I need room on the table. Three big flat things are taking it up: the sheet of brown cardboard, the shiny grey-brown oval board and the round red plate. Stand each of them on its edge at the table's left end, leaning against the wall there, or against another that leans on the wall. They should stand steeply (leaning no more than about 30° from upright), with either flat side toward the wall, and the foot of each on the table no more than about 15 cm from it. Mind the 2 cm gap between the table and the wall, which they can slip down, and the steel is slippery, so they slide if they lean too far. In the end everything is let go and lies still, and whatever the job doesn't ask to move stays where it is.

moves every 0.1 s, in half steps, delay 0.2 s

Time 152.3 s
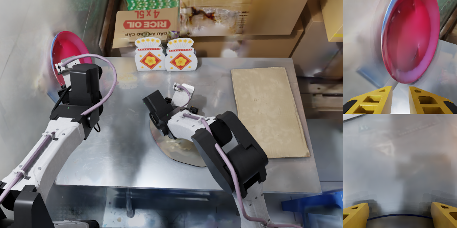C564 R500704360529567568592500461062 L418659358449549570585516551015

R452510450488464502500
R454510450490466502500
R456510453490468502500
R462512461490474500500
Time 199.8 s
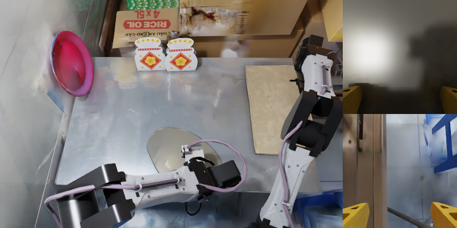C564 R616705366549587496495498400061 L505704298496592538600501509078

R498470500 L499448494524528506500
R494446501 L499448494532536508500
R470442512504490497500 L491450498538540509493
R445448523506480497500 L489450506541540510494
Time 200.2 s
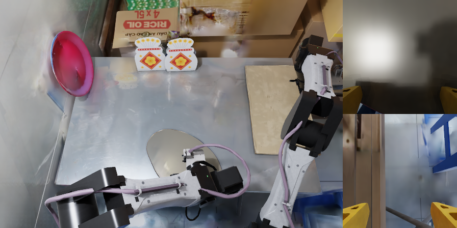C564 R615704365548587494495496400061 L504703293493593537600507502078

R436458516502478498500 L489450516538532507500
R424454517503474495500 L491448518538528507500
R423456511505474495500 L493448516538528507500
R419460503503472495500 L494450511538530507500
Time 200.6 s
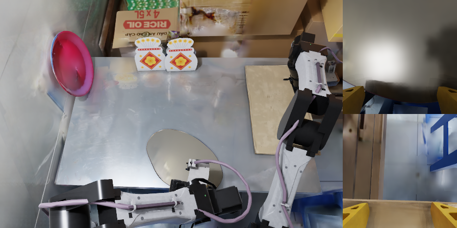C564 R607702366548587496503494400061 L503702289495588547598514483072

R414462500503470495505 L494448511538530505492
R412466499503470495505 L494448511538530505492
R414466496503470495500 L494448509538530505500
R415468494505468493500 L494448509538530507500
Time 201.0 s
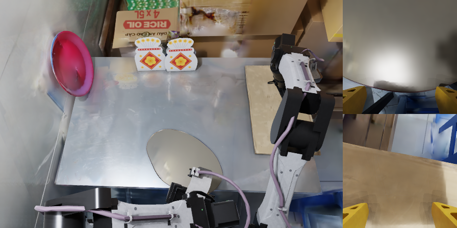C564 R594701366549587504518494402064 L502702286499583556593522470067

R415470492505468493500 L494448509538530507500
R415470490505468493500 L496448509538530505500
R415470492507468495506 L498448509536528505493
R415472490507468495506 L498450509536528507493
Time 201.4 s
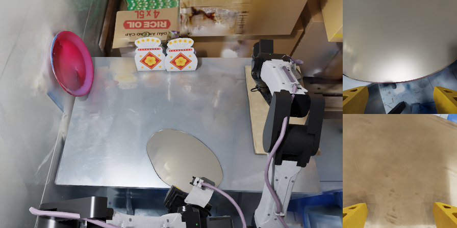C564 R579700365549586513534494406065 L500701283504577563585530458065

R414472488507468495500 L498452509538528505500
R442474493505476495500 L499452515531520502500
R443474491505476495500 L497452515531520502500
R437476490507474495500 L500452512533522502500
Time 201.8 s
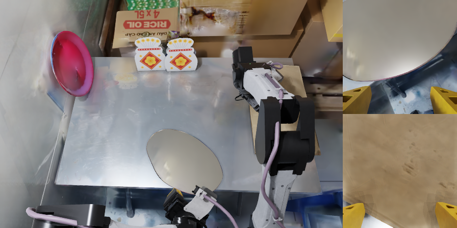C564 R564700364547585523550495413071 L500700280509572569576540449058

R422476485509470494500 L497454507536526505500
R437474492507476497500 L498454513531518502500
R440476487507476497507 L498454513531516502493
R436478486509474496507 L500454512533518502493
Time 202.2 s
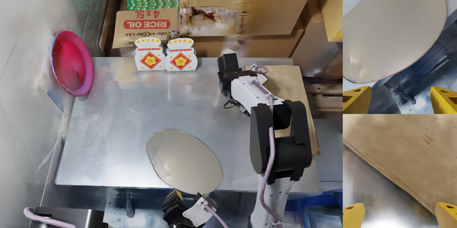C564 R553700362545584531561496421071 L499700279514567573567547443058

R423480480509470496500 L499456506535524503500
R438478487507476497500 L498456513531516500500
R442480485507476497500 L498456513531518504500
R435482482509474496500 L500458510533520504500
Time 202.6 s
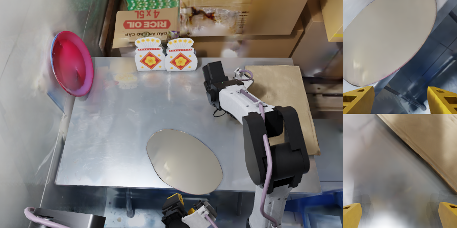C564 R542700360541582539572497431077 L499700277519562576558555440052

R431482479509472496500 L497460507534522506500
R418482477509468496500 L495460507536522509493
R420482477509468496500 L496460509538522509493
R430482477507472497500 L496460509538520507500
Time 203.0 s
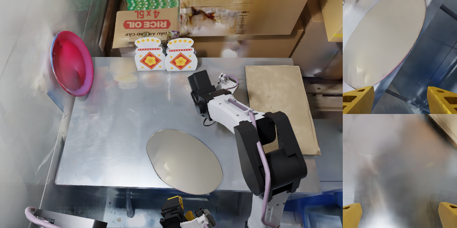C564 R531700357536581547581498441077 L498701276524557578548563439050

R428484475507470497500 L492464510539520511500
R426484476509470496500 L493466507539520513500
R430484477509472496500 L493468507537518511500
R428484475509470496500 L491472508537518513500
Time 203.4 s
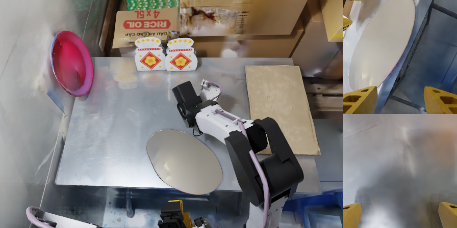C564 R519701353528579555589499455077 L497701274531550580536572441046

R428484475511468496500 L487476509540518517500
R432482476512470498500 L487476509538516517500
R432484473509470496500 L487476507538516517500
R438484473509472496500 L489474506537516513500
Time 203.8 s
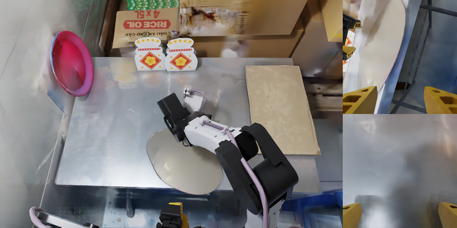C564 R506702349519576562596499471077 L496702273537545581523581445046

R440484475510474498500 L489476506535514514500
R455484480508480498500 L490474510532510510500
R467490486508486498500 L489474506535512512500
R473494489506488501500 L489476504535514514500
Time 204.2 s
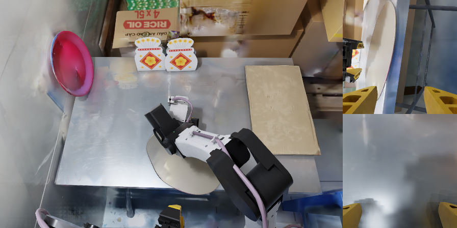C564 R495702345511574566599498486077 L495704272542540581510587452046

R480498490506490499500 L489476504535514514500
R488508490502492498500 L489476506535512514500
R493512493 L487474507535512514500
R497518494 L487474505535510512500
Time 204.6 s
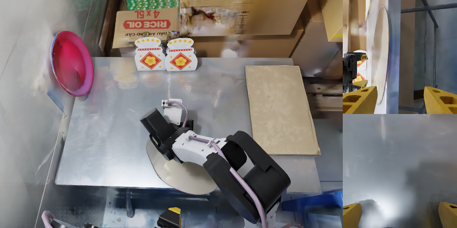C564 R491702344507572569600499491077 L493705270547537581499591459046

R498522492 L489472506532508508500
R500528490 L491474506530508506500
R500530490 L491472506530510508500
R500524492 L491472508527506505500
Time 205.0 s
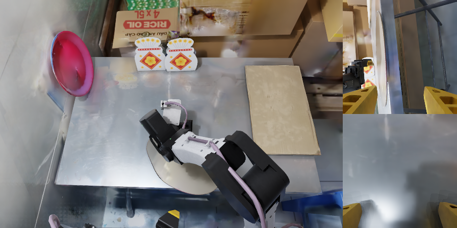C564 R490703344506571570600500492077 L492706269550533580488594469046

R500520492 L494470509523500502500
R498514492 L496470511518498499500
R498512492 L498468511515496493500
R500512492 L500468508515496491500
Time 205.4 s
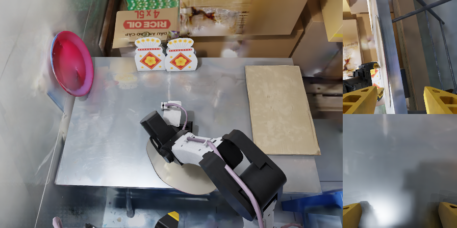C564 R491704344506571570600500492077 L491707269553532579480595475046

R500512492 L500468508513496491500
R499512494 L500472508511496492500
R499508496 L501476506509496492500
R499508496 L501482504505498493500
